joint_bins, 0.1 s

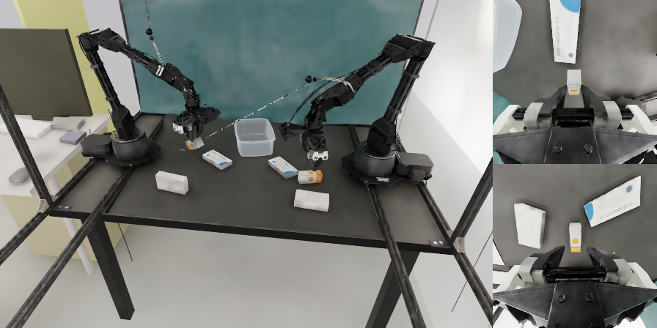R joints 19 -11 47 0 55 4, -75 -232 78, 0 0 -100, 97 24 0, 47. L joints 7 -11 45 5 56 38, 42 207 83, 6 -2 -100, -83 56 -6, 29. Camera -985 -125 665, 83 11 -55, 13 -99 0

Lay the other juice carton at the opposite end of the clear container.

128 128 128 128 128 128 188 132 132 120 132 131 119 0
